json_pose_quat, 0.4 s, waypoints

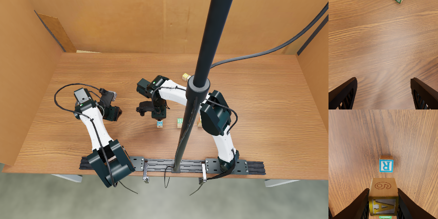R 215 80 118, -3 2 -100, 100 2 -3, 29. L 224 301 150, 52 -21 -83, -27 -96 8, 66. Camera -196 30 930, 49 3 -87, 3 -100 -1
{"right": {"position": [0.215, 0.080, 0.118], "rotation": [0.018, -0.700, -0.714, 0.007], "gripper": 0.029}, "left": {"position": [0.224, 0.301, 0.150], "rotation": [0.077, 0.948, -0.121, 0.283], "gripper": 0.066}}

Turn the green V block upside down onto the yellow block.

{"right": {"position": [0.220, 0.080, 0.100], "rotation": [-0.004, -0.703, -0.711, 0.011], "gripper": 0.000}, "left": {"position": [0.226, 0.309, 0.161], "rotation": [0.049, 0.944, -0.146, 0.291]}}
